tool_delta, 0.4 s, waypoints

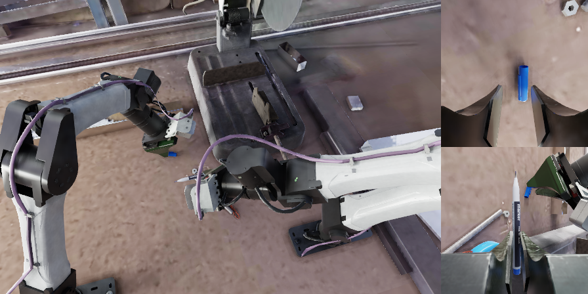R -31 602 307, -80 52 30, -19 -70 69, 9. L -152 692 443, 49 87 -4, -12 2 -99, 36. Camera 717, 0 84 54, 100 0 0

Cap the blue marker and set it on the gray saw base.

R500500500500500500491 L498507505498500498501
